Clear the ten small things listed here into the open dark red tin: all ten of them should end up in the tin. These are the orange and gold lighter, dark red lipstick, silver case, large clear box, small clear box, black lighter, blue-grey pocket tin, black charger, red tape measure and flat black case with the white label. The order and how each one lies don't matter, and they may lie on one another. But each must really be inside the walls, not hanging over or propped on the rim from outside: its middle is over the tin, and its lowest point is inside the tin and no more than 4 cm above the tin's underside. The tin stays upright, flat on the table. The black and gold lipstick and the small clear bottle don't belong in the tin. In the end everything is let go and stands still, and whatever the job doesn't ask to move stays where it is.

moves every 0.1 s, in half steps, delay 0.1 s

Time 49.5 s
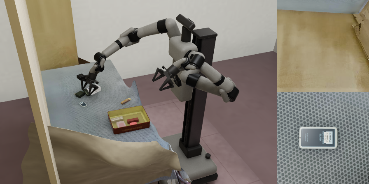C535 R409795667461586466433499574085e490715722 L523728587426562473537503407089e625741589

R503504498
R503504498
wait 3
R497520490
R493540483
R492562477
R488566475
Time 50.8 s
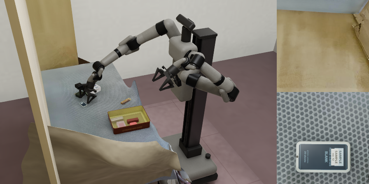C535 R405810661462586466432499574085e489723708 L523728587426562473537503407089e625741589

R494522490
R496520493
R499518494
R499516494
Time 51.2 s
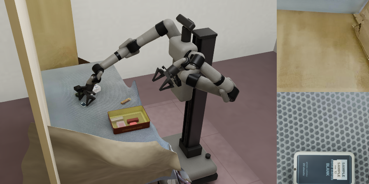C535 R404813659462586466432499574085e490725701 L523728587426562473537503407089e625741589

R498516497
R498516497
R502512499501500497460
R506510499501500497460
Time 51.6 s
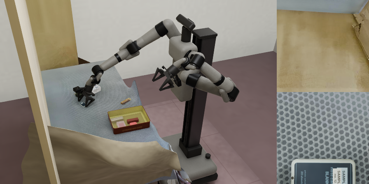C535 R402814658461585465432499574071e490725698 L523728587426562473537503407089e625741589

R504508503502500499460
R503506505502502499460
R504508507502500499460
R503508505502500499460
